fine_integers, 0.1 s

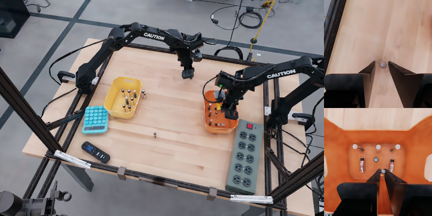R 5 -221 48, -3 24 -97, 99 14 0, 9. L 205 -43 45, 9 -37 -93, -98 -20 -1, 30. Camera -666 -84 993, 54 12 -83, 22 -98 0
477,-22126,4836,-19335,-22315,-2362,910,20480,-4301,4452,22230,-18172,4465,2980

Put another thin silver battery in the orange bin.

464,-22076,4478,-19351,-22322,-2345,2268,20487,-4395,4126,22194,-18141,4531,0
